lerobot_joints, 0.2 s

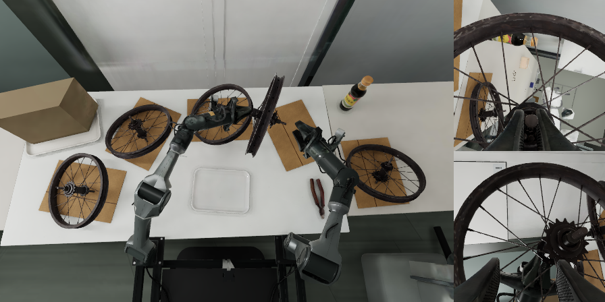R joints -25 72 -62 81 57 4, 364 -271 399, 85 49 -18, -17 -6 -98, 44. L joints -28 123 -119 -71 43 -28, 470 -109 338, 36 -90 -24, 23 -17 96, 9. Camera 0 -10 1193, 34 -2 -94, -3 -100 1
{"right_j1.pos": -25.2, "right_j2.pos": 71.7, "right_j3.pos": -61.6, "right_j4.pos": 81.1, "right_j5.pos": 56.6, "right_j6.pos": 4.1, "right_grip.pos": 44, "left_j1.pos": -27.6, "left_j2.pos": 123.0, "left_j3.pos": -119.3, "left_j4.pos": -70.7, "left_j5.pos": 43.3, "left_j6.pos": -28.0, "left_grip.pos": 9}

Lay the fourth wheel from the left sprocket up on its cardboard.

{"right_j1.pos": -25.2, "right_j2.pos": 71.7, "right_j3.pos": -61.6, "right_j4.pos": 81.1, "right_j5.pos": 56.6, "right_j6.pos": 4.1, "right_grip.pos": 44, "left_j1.pos": -28.1, "left_j2.pos": 122.7, "left_j3.pos": -120.7, "left_j4.pos": -77.7, "left_j5.pos": 43.4, "left_j6.pos": -30.6, "left_grip.pos": 0}
